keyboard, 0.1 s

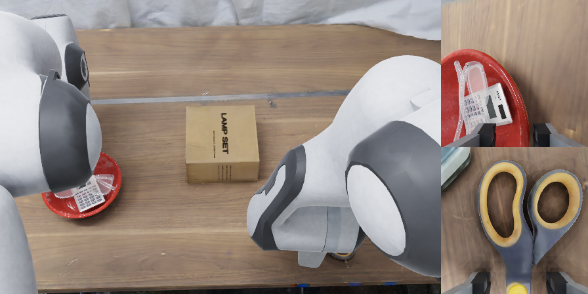R 176 858 404, 0 100 -1, -17 0 -99, 48. L -297 811 559, 6 90 -43, -11 43 90, 31. Camera 874, 0 82 57, 100 0 0

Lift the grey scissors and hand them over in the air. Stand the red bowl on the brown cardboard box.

R> z2 L> f1 s1 z3
